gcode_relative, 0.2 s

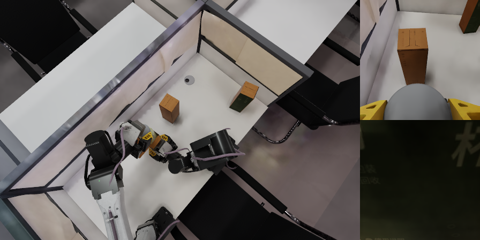R 246 -53 71, 96 9 -25, 10 -100 1, 66. L 271 -50 304, 9 -85 -53, -99 -12 3, 45. Camera 75 -30 1009, 17 -19 -97, -74 -67 0

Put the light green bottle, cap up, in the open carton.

T1 G91 G1 X0.0 Y0.0 Z0.0 A0.0 B0.0 C0.0 S62.8
T2 G91 G1 X0.0 Y-1.5 Z-24.7 A0.3 B-0.2 C0.1 S34.5
